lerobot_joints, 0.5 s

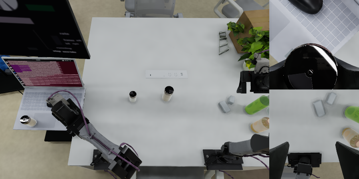R joints -12 85 109 -88 -4 -11, 267 -359 315, 45 -2 -89, 0 -100 2, 87. L joints 53 57 46 -29 8 3, 193 527 183, 57 52 -63, 71 -71 5, 56. Camera -124 193 1064, 46 -1 -89, 0 -100 1
{"right_j1.pos": -11.8, "right_j2.pos": 84.9, "right_j3.pos": 109.4, "right_j4.pos": -88.2, "right_j5.pos": -4.5, "right_j6.pos": -10.9, "right_grip.pos": 100, "left_j1.pos": 52.5, "left_j2.pos": 56.5, "left_j3.pos": 45.9, "left_j4.pos": -28.9, "left_j5.pos": 7.8, "left_j6.pos": 2.6, "left_grip.pos": 64}

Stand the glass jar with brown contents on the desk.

{"right_j1.pos": -11.8, "right_j2.pos": 84.9, "right_j3.pos": 109.4, "right_j4.pos": -88.2, "right_j5.pos": -4.5, "right_j6.pos": -10.9, "right_grip.pos": 100, "left_j1.pos": 52.4, "left_j2.pos": 57.6, "left_j3.pos": 57.8, "left_j4.pos": -36.2, "left_j5.pos": 7.5, "left_j6.pos": 2.7, "left_grip.pos": 17}
